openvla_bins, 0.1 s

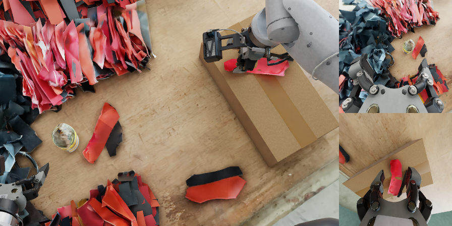R 170 -136 1031, -26 26 93, -3 -96 26, 59. L -340 120 906, -6 -63 78, 100 -7 2, 121. Camera 1119, 0 -26 -97

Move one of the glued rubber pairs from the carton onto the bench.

128 128 129 128 128 128 124 128 128 128 128 128 128 255
